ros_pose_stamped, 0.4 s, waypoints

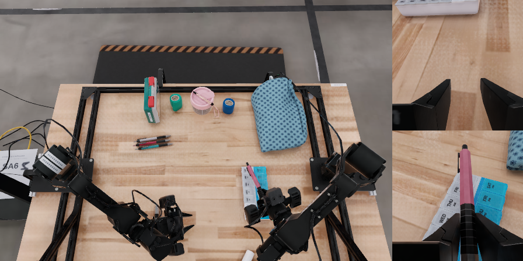R -86 -199 95, 72 28 -63, 36 -93 0, 13. L -168 39 60, 25 -78 -58, -97 -20 -15, 26. Camera -305 5 1044, 43 1 -90, 0 -100 -1
right_pose: {position: {x: -0.0860, y: -0.1986, z: 0.0949}, orientation: {x: -0.888, y: -0.167, z: -0.422, w: 0.079}}
right_gripper: {position: 0.0130}
left_pose: {position: {x: -0.1684, y: 0.0389, z: 0.0598}, orientation: {x: 0.665, y: -0.588, z: 0.394, w: 0.237}}
left_gripper: {position: 0.0257}

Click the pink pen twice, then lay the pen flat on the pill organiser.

right_pose: {position: {x: -0.0860, y: -0.1986, z: 0.0950}, orientation: {x: -0.888, y: -0.167, z: -0.422, w: 0.079}}
right_gripper: {position: 0.0000}
left_pose: {position: {x: -0.1833, y: 0.0612, z: 0.0294}, orientation: {x: 0.826, y: -0.454, z: 0.281, w: 0.181}}
left_gripper: {position: 0.0260}
